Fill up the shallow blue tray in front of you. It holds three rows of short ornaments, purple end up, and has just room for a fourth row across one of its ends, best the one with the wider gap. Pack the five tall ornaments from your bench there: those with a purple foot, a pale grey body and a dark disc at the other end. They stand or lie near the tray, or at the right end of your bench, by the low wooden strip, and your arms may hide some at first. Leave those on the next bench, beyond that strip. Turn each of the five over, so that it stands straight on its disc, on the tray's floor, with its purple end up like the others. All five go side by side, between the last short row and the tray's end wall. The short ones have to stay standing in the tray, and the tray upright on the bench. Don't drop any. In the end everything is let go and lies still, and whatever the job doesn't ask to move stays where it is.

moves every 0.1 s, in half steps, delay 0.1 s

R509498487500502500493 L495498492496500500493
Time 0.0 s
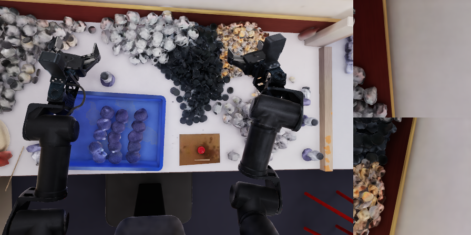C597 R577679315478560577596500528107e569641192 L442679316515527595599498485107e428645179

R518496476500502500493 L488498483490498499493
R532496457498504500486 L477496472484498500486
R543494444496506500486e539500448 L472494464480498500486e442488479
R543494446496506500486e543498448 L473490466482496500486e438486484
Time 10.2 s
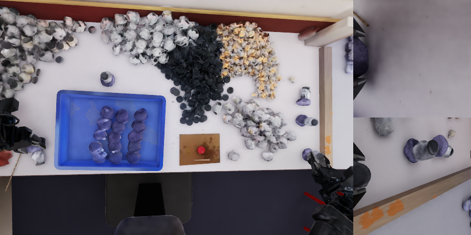C597 R672705209512573567598500483039e596624141 L390714218512587453597500524059e383609202

R500500500500500500493 L500502500500500500493
R500500500500500500493
R500500500500500500493
hold
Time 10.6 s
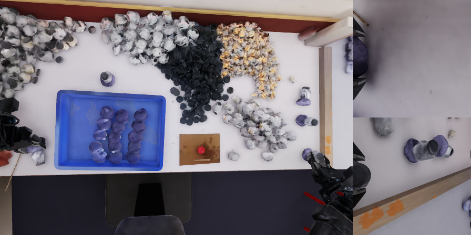C597 R672705209512573567598500483039e596624140 L390714218512587453597500524059e382609202

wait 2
R500486500 L500488500
R500472500 L500476500
R502442498 L498446500
R502420496 L496424502
R490410501500498502490 L494414503
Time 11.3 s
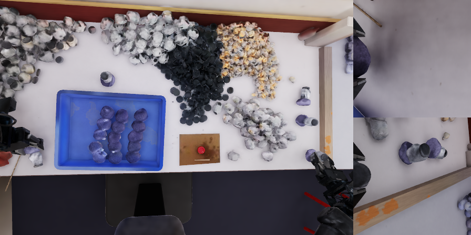C597 R672699209511573567598501482039e596622138 L391709217512587452597500524059e380606200

R478410504501496506490 L496410502
R449422515503492514490 L499412506506500501490
R428434525506490522490 L503418510508502501490
R426458525506490522490 L509440515514504501490
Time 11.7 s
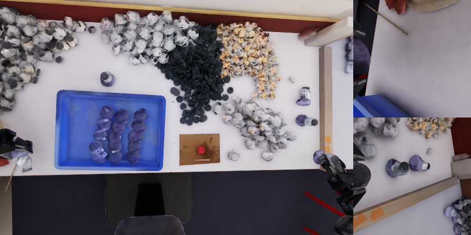C597 R664680212502573569599510486039e595617129 L391689218512588454597500525059e371593193

R436472522504492520490 L516462523520504502490
R434480522504492520490 L516466523520504502490
R459484516503494512490 L511478511512504501490
R457492514503494514490 L511482515514502503490
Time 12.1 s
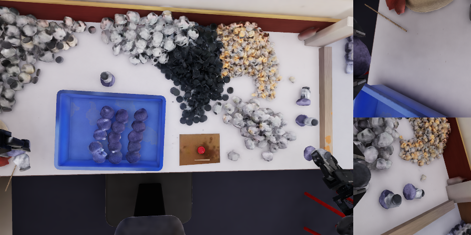C597 R650675217488570571597525492039e594616127 L394681222510593465597498522059e368585187

R442492520504492520490 L518480522520502502490
R432492527506492522490 L520474524522506502490
R454494520505494514490e489516507 L513482515514504503490
R452494521503494514490 L515488515514504501490
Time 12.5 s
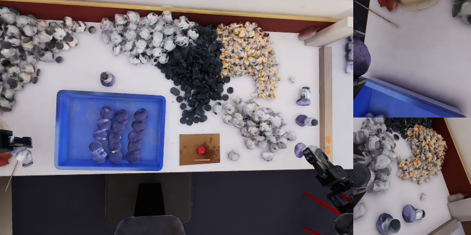C597 R639673220476565572593537498039e593617128 L397678226508597477598497520059e366579184

R440490526506494520490 L518492522520504502490
R430490529506490522490 L520488524522504504490
R454494520503494514490 L515490515514504503490
R454492522505494514490 L515496515516504500490
